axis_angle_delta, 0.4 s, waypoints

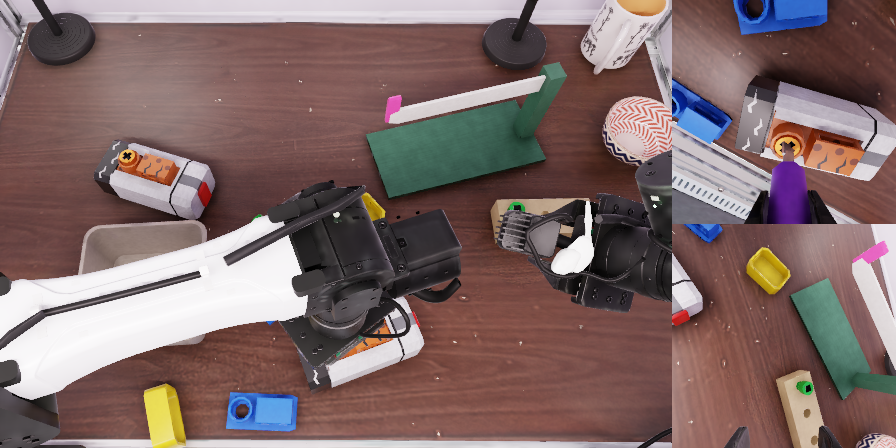R 228 -221 210, 50 40 -77, 86 -22 45, 41. L 147 -2 133, 0 0 -100, 60 -80 0, 22. Camera 3 0 723, 43 0 -90, 0 -100 0

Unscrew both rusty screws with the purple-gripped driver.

right position: 0.0 0.0 0.0; rotation: -0.15 0.83 -0.53 0.1; gripper: 4.1
left position: 0.0 0.3 1.7; rotation: -0.95 -0.30 0.00 2.5; gripper: 0.0
